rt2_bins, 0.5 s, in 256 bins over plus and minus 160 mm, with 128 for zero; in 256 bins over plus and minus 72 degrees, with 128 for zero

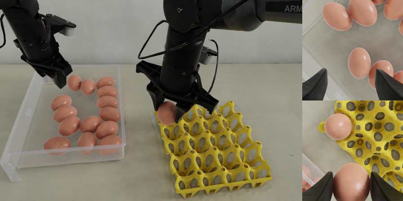R 370 -40 123, 11 8 -99, -59 -80 -13, 42. L 499 235 115, 21 0 -98, -57 -82 -11, 56. Camera 14 3 457, 75 -1 -66, -1 -100 1

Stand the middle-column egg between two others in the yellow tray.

0 134 123 120 126 130 128 160 129 129 110 129 133 130 112
